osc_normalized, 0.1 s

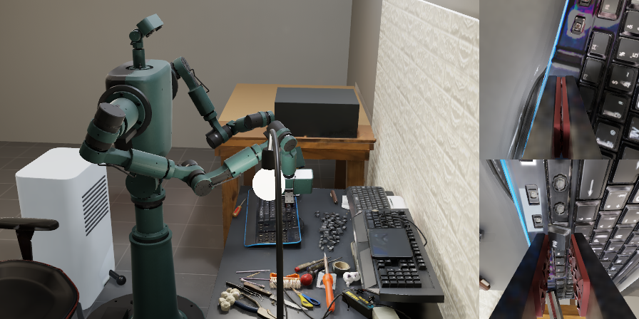R 506 -68 60, 2 43 -90, -100 -5 -5, 11. L 511 101 41, 32 -40 -86, -93 -31 -20, 0. Camera 514 -1776 839, -10 93 -34, 99 10 0

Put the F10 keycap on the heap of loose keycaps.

[0.035, 0.029, 0.008, -0.003, -0.024, -0.042, 1.00, 0.000, 0.000, 0.000, 0.000, 0.000, 0.000, 1.00]
